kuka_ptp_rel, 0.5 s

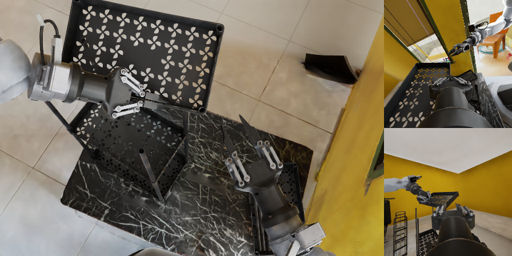R joints -85 48 24 139 37 -4 -10, 397 -54 612, 75 65 13, 65 -76 -3, 39. L joints -2 -11 30 -122 -45 14 44, 410 78 597, 26 -80 -54, -92 -4 -39, 4. Camera 131 -50 1246, 35 10 -93, 27 -96 0

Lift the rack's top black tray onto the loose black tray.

R: PTP_REL {A1 21.88, A2 20.25, A3 -19.47, A4 -3.01, A5 -16.39, A6 -18.19, A7 26.71}
R: GRIP(39.7)
L: PTP_REL {A1 1.77, A2 -7.49, A3 2.12, A4 -6.71, A5 9.19, A6 10.82, A7 -19.22}
L: GRIP(0.0)
